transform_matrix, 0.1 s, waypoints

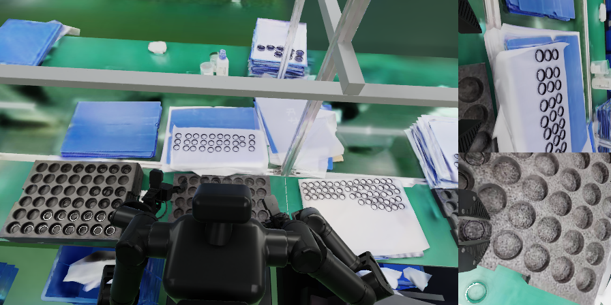R 186 -188 71, 31 22 -92, 48 -88 -5, 29. L 373 237 121, 79 -12 -60, -15 -99 0, 108. Camera -185 -20 1212, 55 0 -84, 5 -100 2
right matrix: 0.823 0.476 0.309 0.186 0.423 -0.878 0.224 -0.188 0.378 -0.053 -0.924 0.071; gripper: 0.029
left matrix: 0.594 -0.152 0.790 0.373 -0.094 -0.988 -0.119 0.237 0.799 -0.004 -0.602 0.121; gripper: 0.108

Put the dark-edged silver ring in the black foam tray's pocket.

right matrix: 0.830 0.463 0.312 0.186 0.408 -0.885 0.226 -0.187 0.380 -0.060 -0.923 0.063; gripper: 0.000
